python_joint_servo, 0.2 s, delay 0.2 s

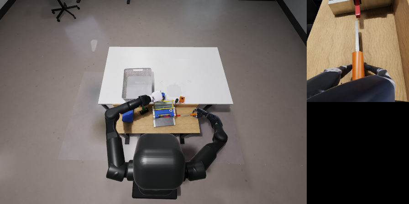R joints -43 -53 74 52 29 -25 22, 441 -389 -43, -17 67 -72, 98 7 -17, 21, tips -17 97 165, -18 137 178, -22 93 113, -40 97 114, -58 100 109. L joints -81 29 -74 12 35 -11 -23, 516 -24 162, 36 12 -93, 28 -96 -1, 0, tips -11 118 153, -11 146 160, 3 107 105, 22 112 108, 41 115 108. Camera 80 18 1116, 40 -1 -92, 0 -100 1
right.servo_j([-0.753, -0.924, 1.284, 0.909, 0.504, -0.439, 0.381])
right.gripper.move(0.021)
right.move_thumb(-0.017, 0.097, 0.165)
right.move_index(-0.018, 0.137, 0.178)
right.move_middle(-0.022, 0.093, 0.113)
right.move_ring(-0.040, 0.097, 0.114)
right.move_little(-0.058, 0.100, 0.109)
left.servo_j([-1.416, 0.502, -1.291, 0.209, 0.603, -0.185, -0.394])
left.gripper.move(0.000)
left.move_thumb(-0.011, 0.118, 0.153)
left.move_index(-0.011, 0.146, 0.160)
left.move_middle(0.003, 0.107, 0.105)
left.move_ring(0.022, 0.112, 0.108)
left.move_little(0.041, 0.115, 0.108)

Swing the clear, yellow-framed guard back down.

right.servo_j([-0.746, -0.866, 1.102, 1.003, 0.379, -0.452, 0.513])
right.gripper.move(0.000)
right.move_thumb(-0.017, 0.096, 0.166)
right.move_index(-0.019, 0.138, 0.179)
left.move_thumb(-0.011, 0.117, 0.153)
left.move_index(-0.011, 0.145, 0.160)
